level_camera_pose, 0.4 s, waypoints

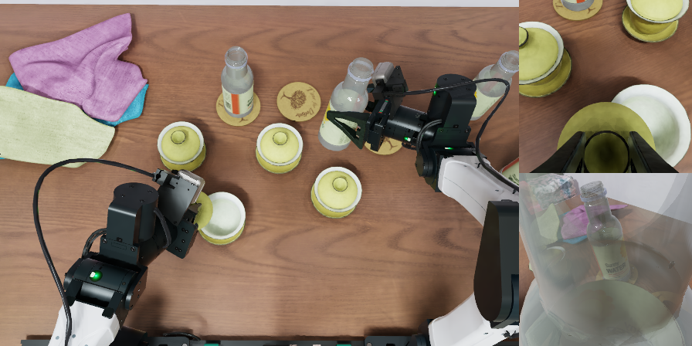R 156 739 394, -87 22 44, 49 24 84, 60. L -107 777 222, 36 69 62, 87 -1 -49, 27. Camera 913, 2 94 34, 100 -2 0
R539685348413522544549524584060 L473694305536569562587499451027

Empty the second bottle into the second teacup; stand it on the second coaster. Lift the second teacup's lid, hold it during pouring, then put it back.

R529680335405519525530526592049 L471689307538568563586500448015
